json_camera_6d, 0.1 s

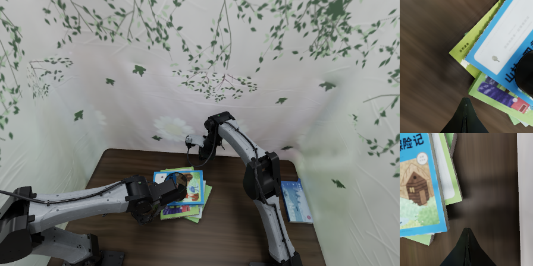R 6 111 873, -37 66 66, 13 -67 74, 0. L -174 282 715, -10 46 89, 79 -51 35, 0. Camera 826, 3 -68 -73
{"right": {"position": [0.006, 0.111, 0.873], "rotation": [-0.919, -0.357, -0.166, 0.125, -0.665, 0.736], "gripper": 0.000}, "left": {"position": [-0.174, 0.282, 0.715], "rotation": [-0.611, -0.728, 0.309, 0.786, -0.512, 0.348], "gripper": 0.000}}

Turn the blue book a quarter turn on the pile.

{"right": {"position": [-0.015, 0.110, 0.877], "rotation": [-0.906, -0.316, -0.281, 0.010, -0.681, 0.732], "gripper": 0.000}, "left": {"position": [-0.167, 0.290, 0.719], "rotation": [-0.668, -0.692, 0.271, 0.736, -0.562, 0.378], "gripper": 0.000}}
